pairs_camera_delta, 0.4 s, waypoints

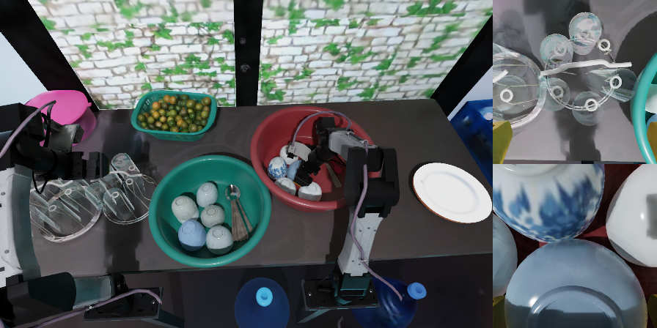R 200 20 996, -37 40 84, 39 -75 53, 94. L -413 13 683, -1 13 99, 100 -7 2, 94. Camera 865, -1 -57 -82

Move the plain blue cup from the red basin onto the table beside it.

R: position x=+0 y=+0 z=+0 rotation rx=-0.1 ry=-0.1 rz=+0.0 grip=-49 | L: position x=+0 y=+0 z=+0
